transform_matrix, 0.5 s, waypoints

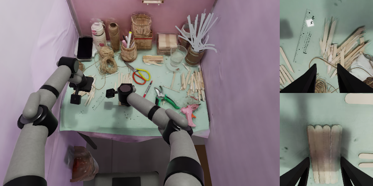R 506 -40 15, -2 -1 -100, 100 -7 -2, 47. L 539 170 104, 8 -3 -100, 21 98 -1, 31. Camera 68 -62 994, 45 -4 -89, -4 -100 2
right matrix: 0.065 0.998 -0.016 0.506 0.998 -0.066 -0.007 -0.040 -0.008 -0.015 -1.000 0.015; gripper: 0.047
left matrix: -0.975 0.209 0.078 0.539 0.208 0.978 -0.030 0.170 -0.083 -0.013 -0.996 0.104; gripper: 0.031

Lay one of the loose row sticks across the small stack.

right matrix: 0.057 0.998 -0.007 0.508 0.998 -0.057 -0.005 -0.039 -0.006 -0.007 -1.000 0.014; gripper: 0.059
left matrix: -0.975 0.208 0.078 0.539 0.207 0.978 -0.031 0.170 -0.083 -0.014 -0.996 0.104; gripper: 0.030
